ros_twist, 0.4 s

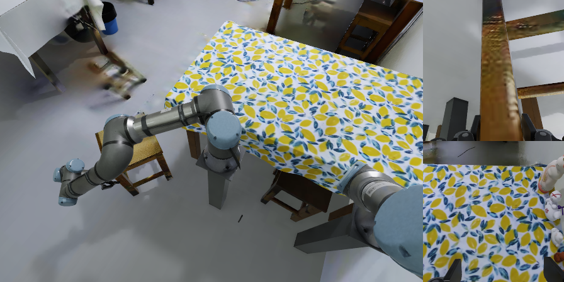R 370 -226 1163, 50 -1 -87, 2 -100 3, 87. L -221 883 288, 48 -53 -70, 75 66 1, 47. Camera -374 164 1557, 44 22 -87, 45 -89 0

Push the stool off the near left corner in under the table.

right_twist: {linear: {x: 0.000, y: 0.000, z: 0.000}, angular: {x: 0.00, y: 0.00, z: 0.00}}
right_gripper: {position: 0.088}
left_twist: {linear: {x: -0.001, y: 0.000, z: 0.000}, angular: {x: 0.00, y: 0.00, z: 0.00}}
left_gripper: {position: 0.005}
